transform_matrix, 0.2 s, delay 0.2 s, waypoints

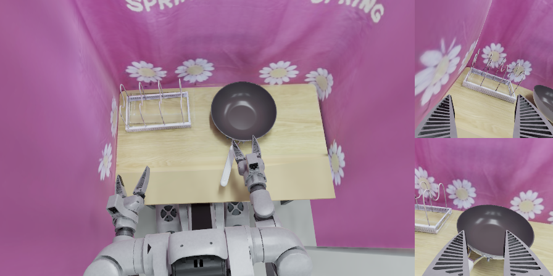R 406 -206 199, 92 4 -40, 9 -99 9, 75. L 299 249 228, 93 -2 -37, 11 -94 32, 119. Camera 13 -29 1327, 35 -2 -94, -9 -100 -1
right matrix: 0.392 0.085 0.916 0.406 0.117 -0.992 0.042 -0.206 0.912 0.091 -0.399 0.199; gripper: 0.075
left matrix: 0.359 0.108 0.927 0.299 0.338 -0.941 -0.021 0.249 0.870 0.321 -0.374 0.228; gripper: 0.119

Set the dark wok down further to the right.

right matrix: 0.373 0.237 0.897 0.497 0.361 -0.928 0.095 -0.136 0.855 0.288 -0.432 0.164
